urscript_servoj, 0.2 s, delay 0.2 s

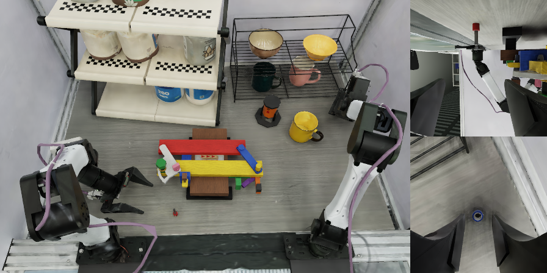R joints -21 121 76 -1 6 4, 485 -497 19, 63 -33 -71, -46 -89 0, 36. L joints 16 82 40 -74 37 -50, 132 212 98, -17 -68 -71, 97 -25 1, 80. Camera -193 21 953, 53 0 -85, -2 -100 -1
servoj([-0.3628, 2.1118, 1.3326, -0.0213, 0.0998, 0.0781]) # right
rq_move(167) # right
servoj([0.2708, 1.4346, 0.6926, -1.2878, 0.6473, -0.8704]) # left
rq_move(58) # left

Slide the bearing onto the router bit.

rq_move(255) # right
